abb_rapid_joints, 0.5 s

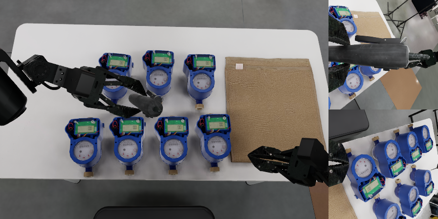R joints 9 -122 44 -129 -56 -22 14, 280 -265 185, 28 64 -72, 92 -39 1, 0. L joints -63 63 -67 -115 33 6 -55, 395 42 293, -6 -81 -58, -90 30 -32, 34. Camera 146 1 958, 33 -2 -94, 1 -100 3
T_ROB_R: MoveAbsJ [9.0,-121.6,44.1,-128.6,-55.9,-21.8,13.8], vmax, fine, tool0;
T_ROB_R: g_MoveTo 0.0;
T_ROB_L: MoveAbsJ [-63.0,62.7,-67.2,-115.3,33.3,6.1,-55.0], vmax, fine, tool0;
T_ROB_L: g_MoveTo 34.2;

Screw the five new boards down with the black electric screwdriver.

T_ROB_R: MoveAbsJ [8.7,-121.6,44.0,-128.7,-56.0,-22.3,14.1], vmax, fine, tool0;
T_ROB_L: MoveAbsJ [-67.0,63.2,-64.7,-96.1,15.3,-26.6,-79.2], vmax, fine, tool0;
T_ROB_L: g_MoveTo 0.0;
